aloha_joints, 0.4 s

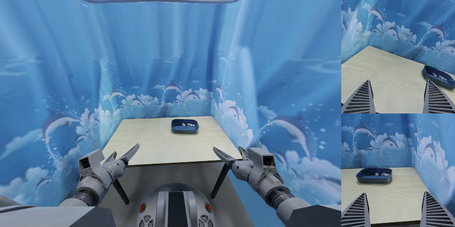R joints -143 4 9 -166 5 -23 7, 217 -257 191, 94 1 -34, 1 -100 0, 119. L joints 142 -18 -9 -168 -17 31 -12, 215 253 191, 94 -1 -35, 11 -94 33, 119. Base. Camera -120 24 602, 86 1 -51, 0 -100 -1
[2.471, -0.314, -0.151, -2.938, -0.305, 0.542, -0.203, 0.99, -2.500, 0.069, 0.156, -2.905, 0.083, -0.405, 0.128, 0.99, 0.000, 0.000, 0.000]

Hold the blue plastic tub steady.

[2.471, -0.314, -0.151, -2.938, -0.305, 0.542, -0.203, 0.99, -2.500, 0.069, 0.156, -2.906, 0.083, -0.405, 0.128, 0.99, 0.019, -0.006, 0.000]
